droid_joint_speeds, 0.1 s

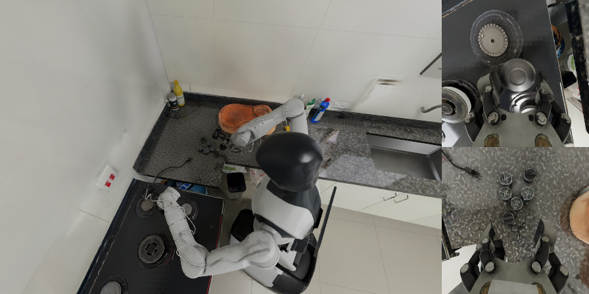R joints -131 39 127 -118 38 39 15, 491 -227 105, 63 9 -77, 14 -99 0, 87. L joints 18 -50 -28 -76 24 31 -66, 602 282 49, 48 3 -88, 3 -100 -2, 71. Camera 122 380 1201, 27 -46 -85, -85 -53 1

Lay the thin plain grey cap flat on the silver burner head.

[0.00, 0.00, 0.00, 0.00, 0.00, 0.00, 0.00, 0.26, -0.08, -0.06, -0.01, 0.55, -0.04, -0.24, -0.02, 0.54]
